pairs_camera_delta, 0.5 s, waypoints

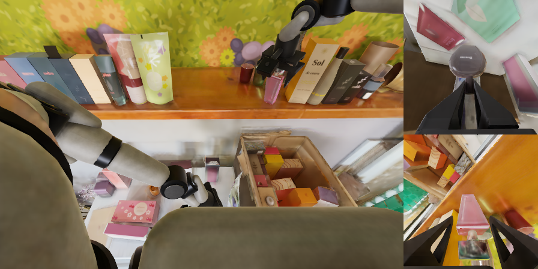R 246 -182 510, 12 59 80, -71 -51 48, 73. L 55 250 545, 47 48 74, -35 -67 65, 17. Base. Camera 671, 0 -69 -72

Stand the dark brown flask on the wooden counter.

R: rotation rx=+0.1 ry=+0.1 rz=+0.0 grip=+1 | L: position x=+3 y=-10 z=-15 rotation rx=+0.0 ry=+0.5 rz=+0.1 grip=-8 | base forward=+0 left=+0 turn_left=+0.0
